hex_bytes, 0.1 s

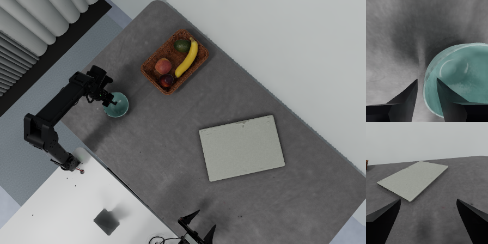R 94 1071 -274, 66 21 72, 72 9 -69, 88. L -359 1156 246, 11 99 -8, 85 -14 -51, 27. Camera 1199, 0 99 12, 100 0 0

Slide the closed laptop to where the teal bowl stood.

80080080080080080000080080080080B7FB809A83
